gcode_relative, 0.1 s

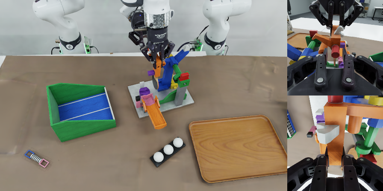R 415 42 237, 25 7 -97, -30 96 -1, 23. L 312 11 230, 93 28 -26, 30 -95 3, 35. Camera 1030 -45 896, -58 3 -82, 2 100 2

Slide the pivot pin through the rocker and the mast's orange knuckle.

T1 G91 G1 X0.0 Y0.0 Z0.0 A0.0 B0.0 C0.0 S0.0
T2 G91 G1 X0.0 Y0.0 Z0.0 A0.0 B0.0 C0.0 S0.0
